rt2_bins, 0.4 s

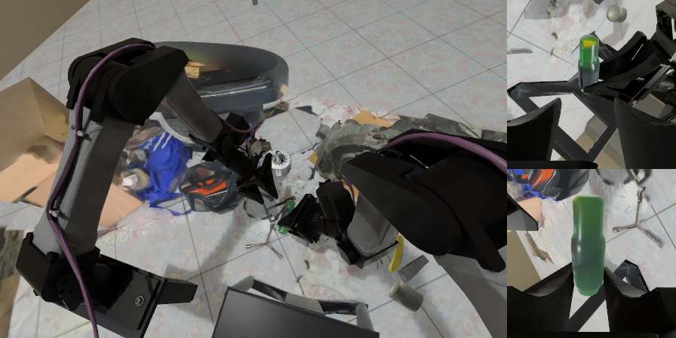R 244 37 196, 23 71 -67, -14 -65 -74, 33. L 298 101 236, -11 -76 -64, 14 -65 74, 60. Camera 83 -15 821, 43 27 -86, 29 -94 -15

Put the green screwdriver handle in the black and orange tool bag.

0 128 128 128 128 128 128 255 128 128 128 128 128 128 79
